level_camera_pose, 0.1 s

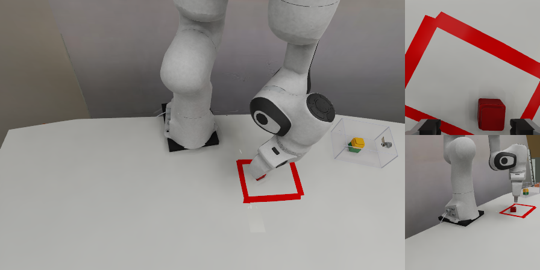R 251 661 367, -7 100 5, -85 -3 -53, 56. Camera 728, 5 81 58, 100 -6 0
R563665342493600505415497447056

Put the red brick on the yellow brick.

R561665342493600504415497448056
